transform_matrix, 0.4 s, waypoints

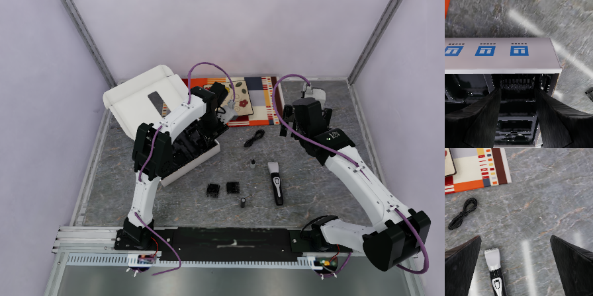R 323 -232 230, 81 -14 -57, -15 -99 3, 86. L 372 95 70, 7 -8 -99, -81 -59 -1, 40. Camera -165 -4 944, 49 4 -87, 1 -100 -3
right matrix: 0.566 -0.149 0.811 0.323 -0.064 -0.988 -0.137 -0.232 0.822 0.025 -0.569 0.230; gripper: 0.086
left matrix: 0.589 -0.805 0.071 0.372 -0.801 -0.593 -0.082 0.095 0.108 -0.008 -0.994 0.070; gripper: 0.040

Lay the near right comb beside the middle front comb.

right matrix: 0.565 -0.150 0.811 0.323 -0.065 -0.988 -0.137 -0.232 0.823 0.025 -0.568 0.230
left matrix: 0.590 -0.805 0.054 0.373 -0.803 -0.593 -0.069 0.096 0.087 -0.003 -0.996 0.057
